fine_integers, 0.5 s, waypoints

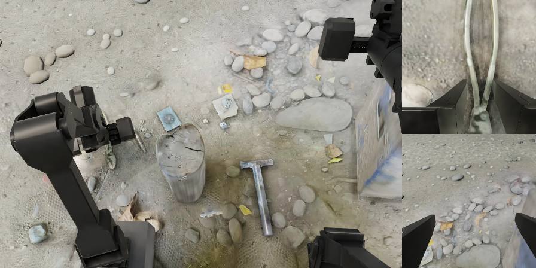R 359 -239 383, 86 -3 -51, -3 -100 1, 86. L 306 321 -79, 19 6 -98, 32 -95 0, 23. Camera -39 28 881, 36 2 -93, 3 -100 -1
35885,-23933,38342,27140,-327,15459,8600,30583,32076,-7924,-30546,-5092,-3037,2279

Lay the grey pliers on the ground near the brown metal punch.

35868,-23943,38349,27117,-318,15471,8600,30780,32140,-8222,-30536,-5107,-3111,0
